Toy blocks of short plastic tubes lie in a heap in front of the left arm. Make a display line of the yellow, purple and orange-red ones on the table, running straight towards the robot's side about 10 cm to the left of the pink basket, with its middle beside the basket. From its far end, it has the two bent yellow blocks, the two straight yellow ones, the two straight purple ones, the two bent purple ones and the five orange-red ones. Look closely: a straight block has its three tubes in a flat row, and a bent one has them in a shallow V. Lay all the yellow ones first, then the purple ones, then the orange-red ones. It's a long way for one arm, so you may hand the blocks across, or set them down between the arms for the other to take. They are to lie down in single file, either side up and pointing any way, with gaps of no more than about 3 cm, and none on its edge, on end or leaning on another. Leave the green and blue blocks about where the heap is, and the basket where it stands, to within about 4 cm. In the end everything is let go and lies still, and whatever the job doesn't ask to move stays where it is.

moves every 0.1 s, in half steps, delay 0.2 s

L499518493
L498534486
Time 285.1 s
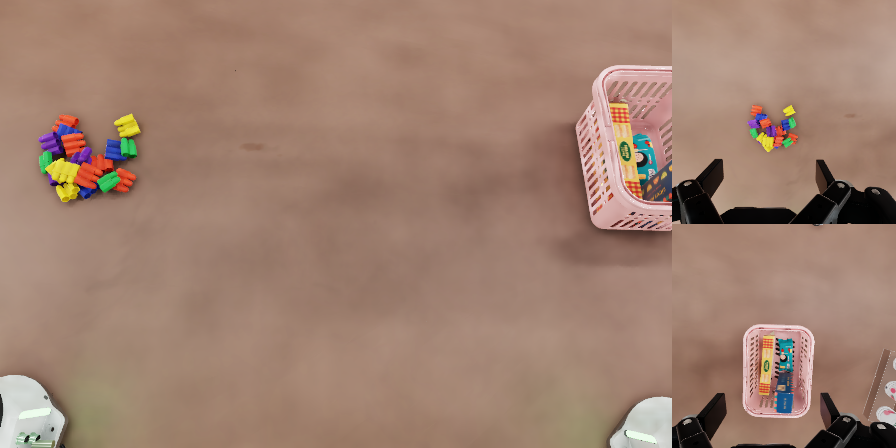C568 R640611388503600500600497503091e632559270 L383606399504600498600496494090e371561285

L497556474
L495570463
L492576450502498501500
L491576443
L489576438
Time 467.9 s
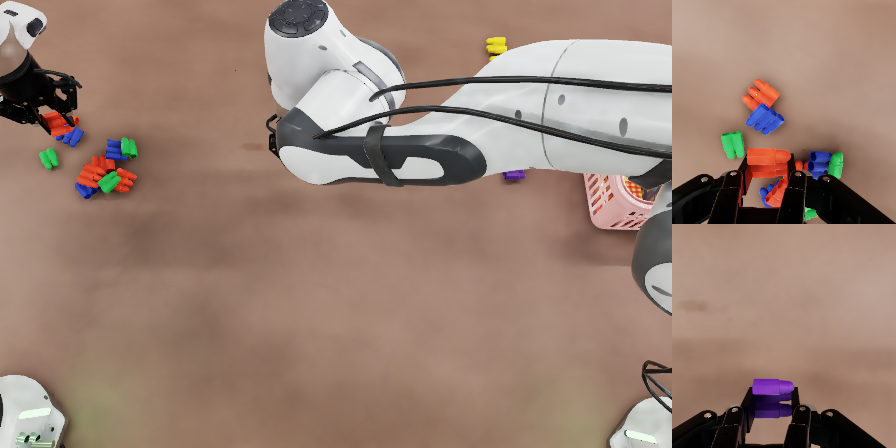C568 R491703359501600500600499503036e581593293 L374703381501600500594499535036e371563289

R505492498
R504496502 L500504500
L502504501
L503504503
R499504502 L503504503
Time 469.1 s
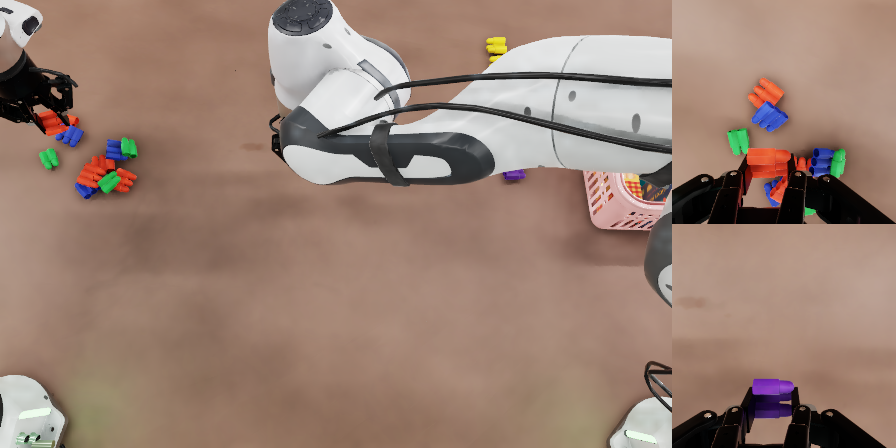C568 R492702358501600499600499503036e582591293 L373702380500600500594500534036e371562287

R497502503 L498502504
R497502503 L498502504
R497502503 L500502504
R497502503 L500502504
R497502503 L500502504
R514504502 L522504499498502499490
R534504503 L546504495
R556506502 L571506489494504499490
R577506500 L589504484492504498490
R590500496 L597504481490506498490
R596494492 L595504480488506497490
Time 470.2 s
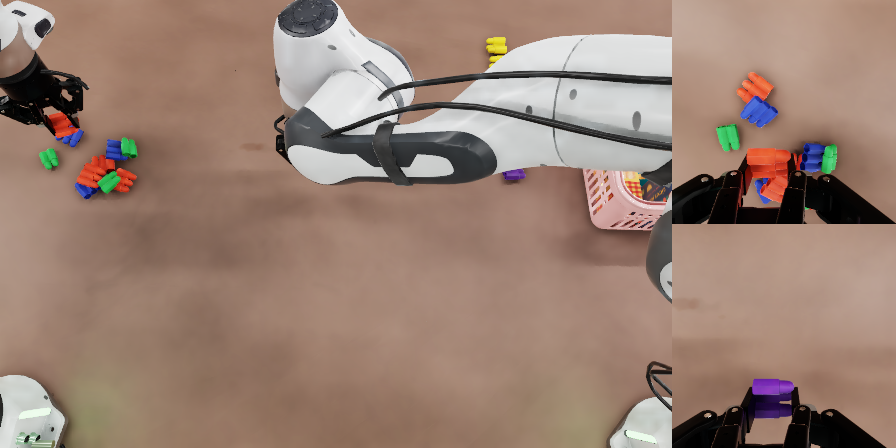C568 R495704359501600499600499502036e584590293 L381703379500600499594500533036e373563288

R599490486 L594502482486506496490
R598488484 L592502483486506496490
R596490483 L595502485485506495490
R596492483 L598502484485506495490
R596492483 L601502483483506494490
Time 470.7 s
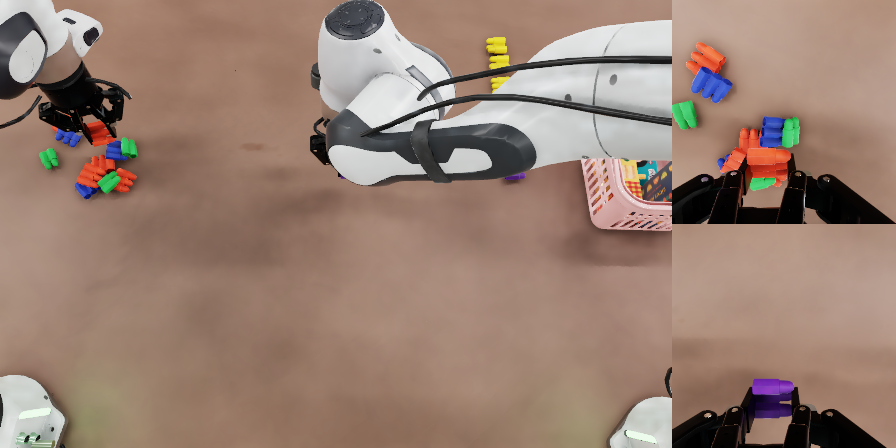C568 R511705360502600500600498503036e591583292 L399704374500600493596502527036e377564289

R596494483 L603502482481504493490
R596492483 L605502483481504493490
R593492484 L608502482480504491490
R593492484 L610502483480506491490
R593492484500504504490 L610502481480506491490
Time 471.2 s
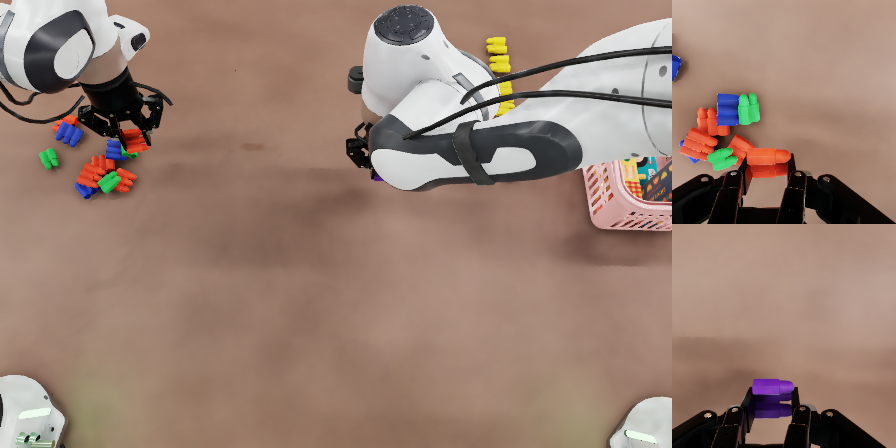C568 R525707359502600500600498503036e597577290 L414705371499599486597504522036e382566293

R593492484 L610502481480506491490
R593492484 L611502479478504490490
R593490484 L611502479478504490490
R593490484 L611500479478504490490
R592490483 L613500480478506490490
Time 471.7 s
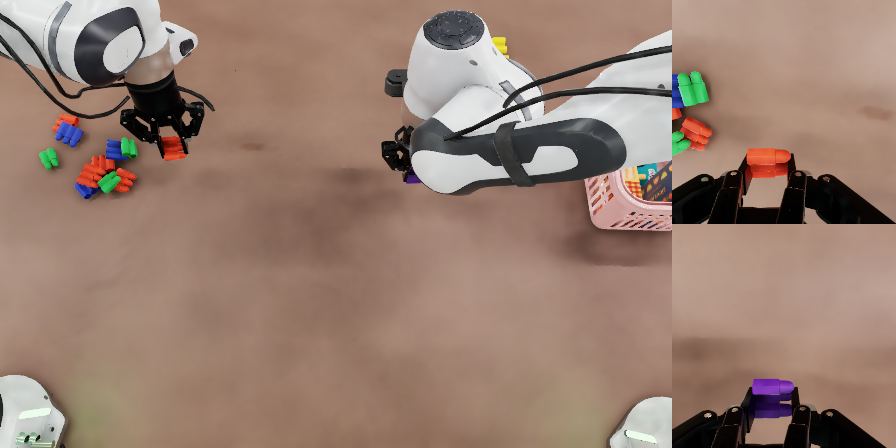C568 R539708359502600500600498503036e603572287 L431707368499597477599505516036e387570298

R591490485 L614498478478506490490
R591490485 L615498476476506489490
R591490485 L615498476476504489490
R593490486 L617498477476504489490
R591490485 L617496477478504490490
